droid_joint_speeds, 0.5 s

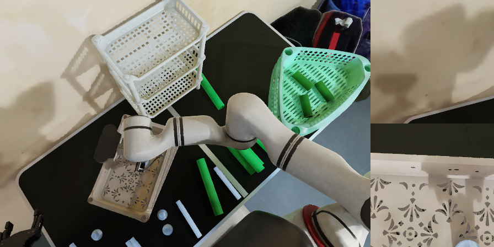R joints 84 112 -119 -47 -120 -83 198, 391 14 110, 11 9 -99, 62 -79 0, 17. L joints -9 -112 44 115 128 90 -149, 423 335 249, 79 -21 -58, -27 -96 -2, 63. Camera 190 5 908, 25 -21 -95, -64 -77 0

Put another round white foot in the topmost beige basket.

[0.00, 0.00, 0.00, 0.00, 0.00, 0.00, 0.01, 0.48, 0.00, 0.00, 0.00, 0.00, 0.00, 0.00, 0.00, 0.00]
